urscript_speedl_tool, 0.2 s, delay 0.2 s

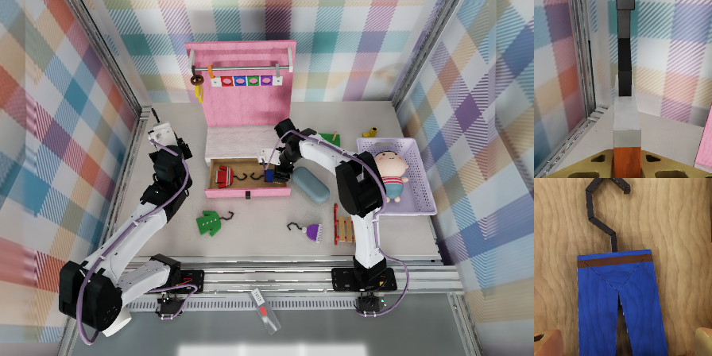R 31 893 546, -36 93 12, 5 -11 99, 64. L -299 642 511, -41 8 91, 91 -1 42, 10. Camera 954, 0 87 50, 100 1 0

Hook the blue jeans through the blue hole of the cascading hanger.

speedl(in_tool([0.001, 0.001, 0.020, 0.00, 0.00, 0.00]), a=5) # right
rq_move(76) # right
speedl(in_tool([0.000, 0.000, 0.000, 0.00, 0.00, 0.00]), a=5) # left
rq_move(255) # left
